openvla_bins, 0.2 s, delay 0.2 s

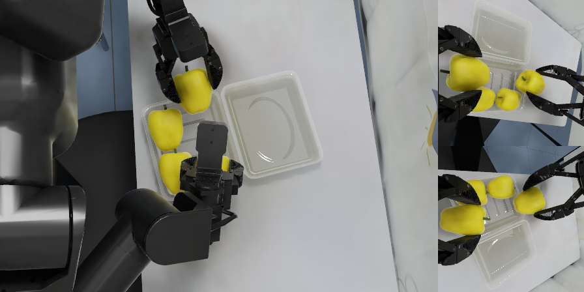R -12 37 1256, 4 -26 96, 100 9 -2, 59. L -47 -108 1297, 20 69 70, -92 38 -11, 67. Camera 1347, 0 -27 -96

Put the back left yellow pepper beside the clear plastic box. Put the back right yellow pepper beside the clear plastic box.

128 155 133 128 129 128 45 116 110 146 128 128 128 62
